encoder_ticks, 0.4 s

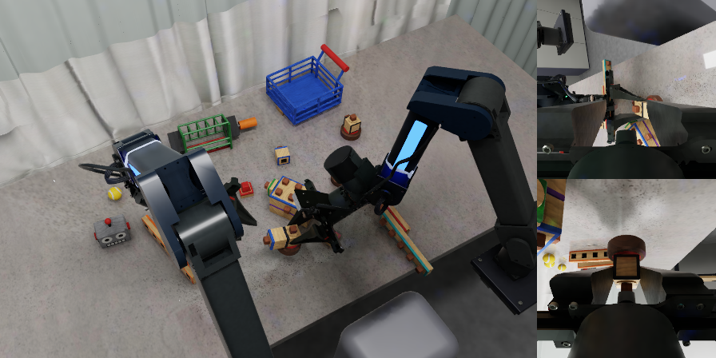R joints 31 123 40 38 -35 -32, 286 36 88, 18 80 -58, -97 22 1, 31. L joints 2 117 83 -88 41 35, 272 152 227, -41 -66 -63, 16 62 -76, 45. Camera -169 354 1037, 51 -29 -81, -51 -86 -1
2402,3447,2499,2478,1647,1688,31,2074,3383,2995,1050,2512,2451,45

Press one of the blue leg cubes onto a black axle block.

2430,3431,2485,2397,1733,1674,0,2074,3382,2995,1049,2512,2451,46
